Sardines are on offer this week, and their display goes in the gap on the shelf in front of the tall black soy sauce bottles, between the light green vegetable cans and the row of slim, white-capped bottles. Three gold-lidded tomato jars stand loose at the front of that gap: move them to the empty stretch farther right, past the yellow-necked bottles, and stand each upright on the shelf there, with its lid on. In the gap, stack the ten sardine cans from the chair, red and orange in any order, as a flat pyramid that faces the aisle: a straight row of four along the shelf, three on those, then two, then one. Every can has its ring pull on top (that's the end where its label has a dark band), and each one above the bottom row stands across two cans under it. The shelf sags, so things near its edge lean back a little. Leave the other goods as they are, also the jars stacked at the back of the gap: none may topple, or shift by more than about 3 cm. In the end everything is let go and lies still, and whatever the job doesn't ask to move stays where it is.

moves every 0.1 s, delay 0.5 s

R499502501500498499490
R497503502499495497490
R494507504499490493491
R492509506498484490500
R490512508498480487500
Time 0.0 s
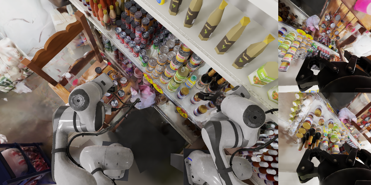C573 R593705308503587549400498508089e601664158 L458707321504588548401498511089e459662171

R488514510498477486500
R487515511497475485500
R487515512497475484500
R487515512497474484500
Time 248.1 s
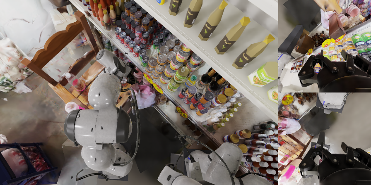C573 R538724208492600499513500401072e655677171 L500767356556583498498504600072e469642261

L470532524503503498500
L476526522503503498500
L474527522503503498500
L473529523503503498500
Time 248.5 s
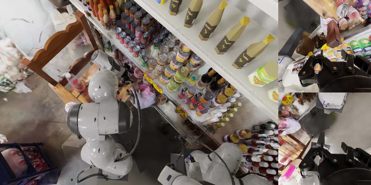C573 R538724208492600499513500401072e655677171 L492774358557582497500504600072e469646268

L469532524504503497500
L475527521504503498500
L474530521503503498500
L474532522503503498500
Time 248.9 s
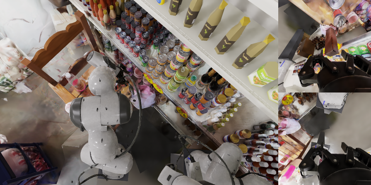C573 R538724208492600499513500401072e655677171 L483782361558582495502504600072e468651277

L473534523503503498500
L477530521504503498500
L485530518504502498500
L492528517504502498500
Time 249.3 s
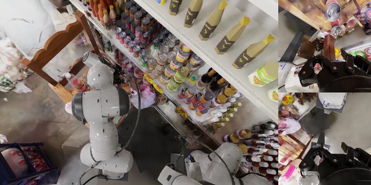C573 R538724208492600499513500401072e655677171 L475790364558581495504504600072e467656284

L497527515503502498500
L498524515503502499500
L498521514504502499500
L498518514504501499500
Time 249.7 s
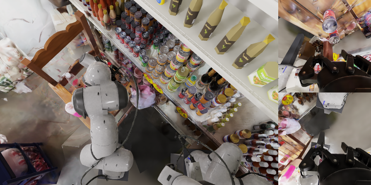C573 R538724208492600499513500401072e655677171 L468797366559581494505504600072e465662290

L497516513504501499500
L497515513504501499500e493513510
L497515513504501499500e492513509
L496515513505501499500
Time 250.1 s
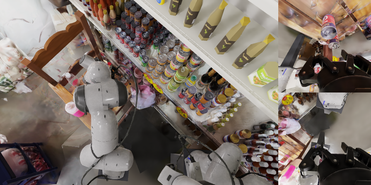C573 R538724208492600499513500401072e655677171 L467804366559580493506504600072e464667294

L495514512505501500500
L495511512504501501500
L497509512504501501500
L497507512504501501500
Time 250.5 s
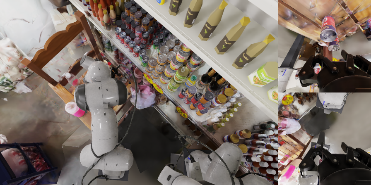C573 R538724208492600499513500401072e655677171 L467807367560580493506505600072e463669296

L497507512504501501500
L497507511504501501500
L498507510504501501500
L499505507
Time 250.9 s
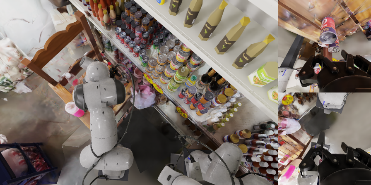C573 R538724208492600499513500401072e655677171 L466809367561579493506504600072e462670297

L500503504
hold
hold
hold
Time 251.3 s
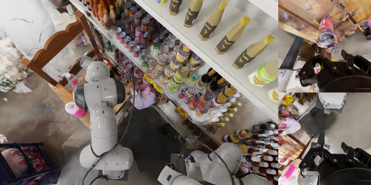C573 R538724208492600499513500401072e655677171 L466809369560580494507502600072e462671297

hold
hold
hold
hold
